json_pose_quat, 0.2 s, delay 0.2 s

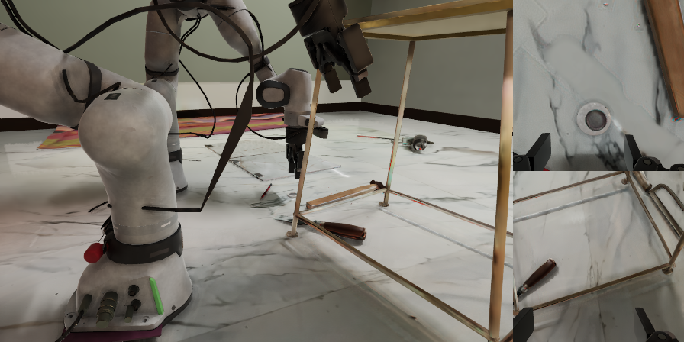R 352 -358 395, 47 2 -88, 0 -100 -3, 88. L 446 140 82, 0 -1 -100, -1 -100 1, 68. Camera 82 -837 431, 21 93 -31, 97 -22 0
{"right": {"position": [0.352, -0.358, 0.395], "rotation": [0.013, -0.970, 0.001, -0.244], "gripper": 0.088}, "left": {"position": [0.446, 0.140, 0.082], "rotation": [0.004, 1.000, -0.005, 0.001], "gripper": 0.068}}

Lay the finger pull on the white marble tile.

{"left": {"position": [0.445, 0.139, 0.059], "rotation": [0.004, 1.000, -0.005, -0.001]}}
